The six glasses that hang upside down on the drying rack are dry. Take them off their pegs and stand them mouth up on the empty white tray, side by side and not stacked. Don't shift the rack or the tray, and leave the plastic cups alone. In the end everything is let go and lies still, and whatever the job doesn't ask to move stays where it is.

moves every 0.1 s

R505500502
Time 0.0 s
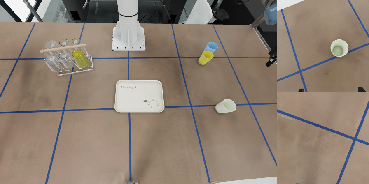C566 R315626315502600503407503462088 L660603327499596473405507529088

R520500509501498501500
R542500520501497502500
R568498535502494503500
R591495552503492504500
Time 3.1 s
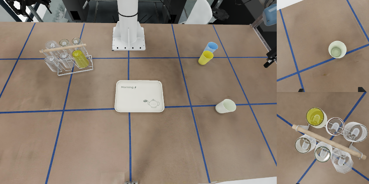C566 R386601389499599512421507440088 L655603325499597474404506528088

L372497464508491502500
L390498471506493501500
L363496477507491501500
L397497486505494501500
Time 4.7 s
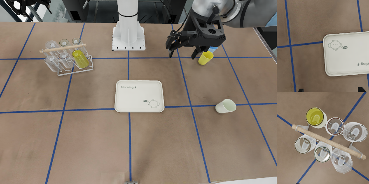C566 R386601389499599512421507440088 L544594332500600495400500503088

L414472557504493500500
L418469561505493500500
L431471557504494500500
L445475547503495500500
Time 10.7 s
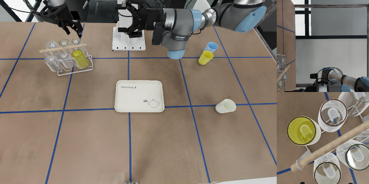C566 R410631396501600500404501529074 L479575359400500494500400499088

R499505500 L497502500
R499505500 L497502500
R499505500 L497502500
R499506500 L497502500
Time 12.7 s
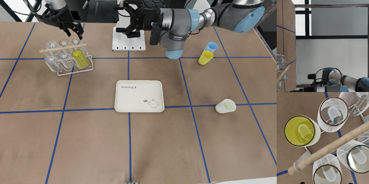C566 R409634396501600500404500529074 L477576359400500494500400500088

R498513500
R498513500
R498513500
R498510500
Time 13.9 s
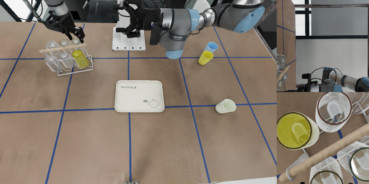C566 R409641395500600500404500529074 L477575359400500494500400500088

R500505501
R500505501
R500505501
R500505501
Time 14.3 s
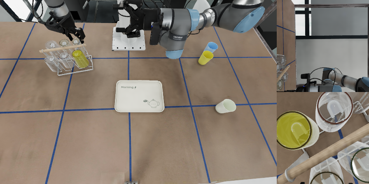C566 R409642395501600500404500529074 L477575359400500494500400500088

R500505500
R500505500
R500504500
R500504500
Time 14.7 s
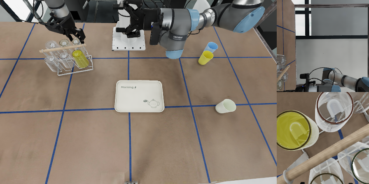C566 R409643395500600500404500529074 L477575359400500494500400500088

R500504501
R500504501
R501503501500500500460
R500502501500500500460
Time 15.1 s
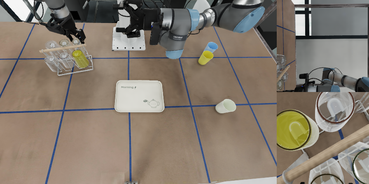C566 R409644395501600500404500529074 L477575359400500494500400500088

R500502501500500500460
hold
R500501500500500500460
R500501500500500501460
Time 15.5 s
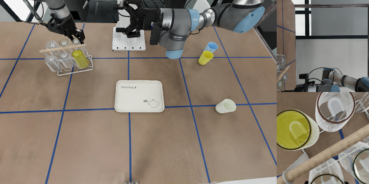C566 R409644395501600500404501529061 L477575359400500494500400500088

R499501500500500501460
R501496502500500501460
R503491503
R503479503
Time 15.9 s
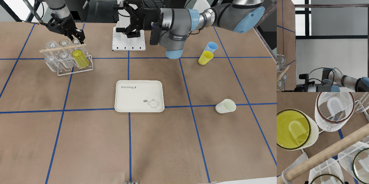C566 R409643396500600500404500529061 L477575359400500494500400500088

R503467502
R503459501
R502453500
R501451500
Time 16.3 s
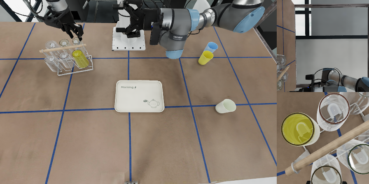C566 R410635396500600500404500529053 L477575359400500494500400500088

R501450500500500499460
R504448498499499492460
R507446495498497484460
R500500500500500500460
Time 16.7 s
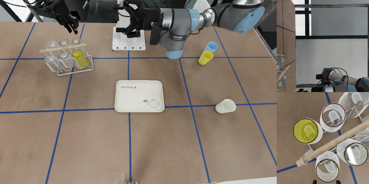C566 R410623396505600500404504528033 L477575359400500494500400500088

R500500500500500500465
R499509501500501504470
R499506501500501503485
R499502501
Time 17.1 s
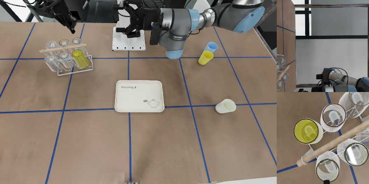C566 R410624396503600500404503529001 L477575359400500494500400500088

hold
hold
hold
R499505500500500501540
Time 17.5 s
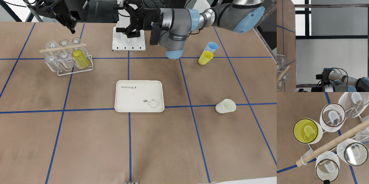C566 R410625396503600500404503529001 L477575359400500494500400500088

R499509500500500501540
R499514500500500502540
R499517500500500502540
R499519500500500502540
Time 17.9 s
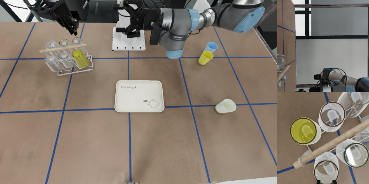C566 R410627396501600500404501529030 L477575359400500494500400500088

R499520500500500502540
R499520500501501502537
R499520501501501502534
R500515501501501502529
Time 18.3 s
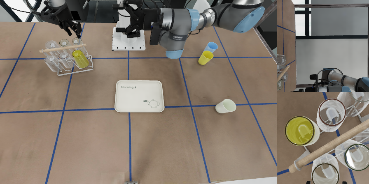C566 R409632396499600500404499530062 L477575359400500494500400500088

R500514501500500501518
R501514500500500500505
R501514500
R500514500
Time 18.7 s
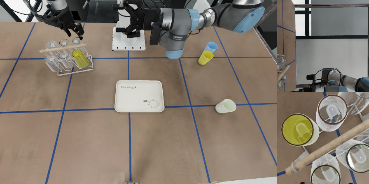C566 R409635396499600500405499530074 L477575359400500494500400500088

R500514500
R500513500
R500510500
R500509500
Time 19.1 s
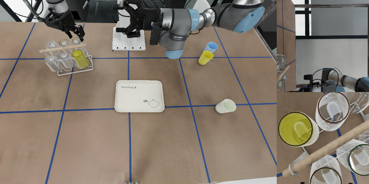C566 R409638396499600500405499530074 L477575359400500494500400500088

R500508500
R500508500
R500507500
R500507500
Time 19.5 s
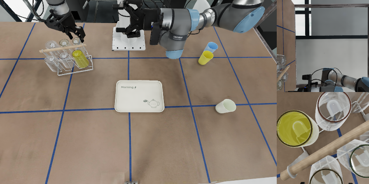C566 R409640396499600500405499530074 L477575359400500494500400500088

R500506500
R500506500
R500506500
R500505500
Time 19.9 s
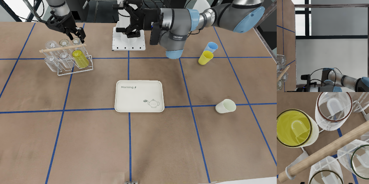C566 R409642396499600500405499530074 L477575359400500494500400500088

R500505500
R500505499
R500505499
R500504500
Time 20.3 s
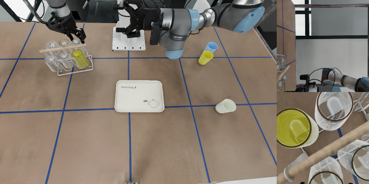C566 R409643396499600500405499530074 L477575359400500494500400500088

R500504500
R500504500
R500504500
R500504500
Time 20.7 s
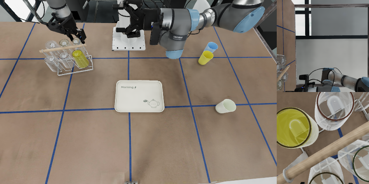C566 R409644396499600500405499530074 L477575359400500494500400500088

R500504500
R500503500500500500460
R500502500500500500460
R500501500500500500460
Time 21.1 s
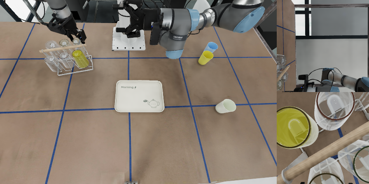C566 R409644396499600500405499530070 L477575359400500494500400500088

hold
R500501500500500500460
R500501500500500500460
R500501500500500500460
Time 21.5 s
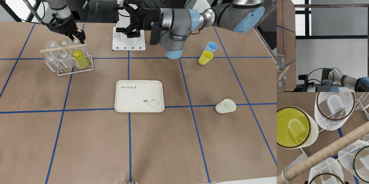C566 R409644396499600500405499530061 L477575359400500494500400500088

R502496501500500500460
R503491502
R503479502
R504467502
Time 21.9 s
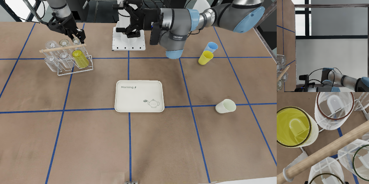C566 R409643397499600500405499530061 L477575359400500494500400500088

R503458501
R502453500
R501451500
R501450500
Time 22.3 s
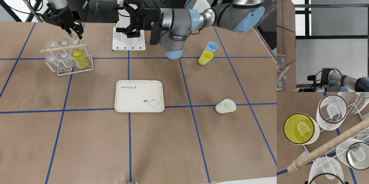C566 R410632397499600500405499530060 L477575359400500494500400500088

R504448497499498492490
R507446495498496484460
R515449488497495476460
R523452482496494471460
